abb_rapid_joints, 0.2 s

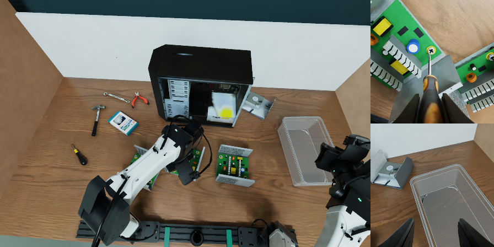R joints -41 55 52 -28 -23 -11, 274 -408 286, 85 -23 -47, -28 -96 -5, 39. L joints -36 93 75 -72 -5 109, 240 99 147, 5 9 -99, -59 80 4, 19. Camera 6 48 870, 50 3 -87, 6 -100 0
T_ROB_R: MoveAbsJ [-41.2,54.6,51.8,-28.3,-23.3,-10.7], vmax, fine, tool0;
T_ROB_R: g_MoveTo 38.6;
T_ROB_L: MoveAbsJ [-36.2,93.0,74.8,-72.3,-5.0,108.5], vmax, fine, tool0;
T_ROB_L: g_MoveTo 19.4;

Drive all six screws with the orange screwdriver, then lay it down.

T_ROB_R: g_MoveTo 39.3;
T_ROB_L: MoveAbsJ [-37.1,93.2,81.0,-76.8,-4.8,104.8], vmax, fine, tool0;
T_ROB_L: g_MoveTo 0.0;
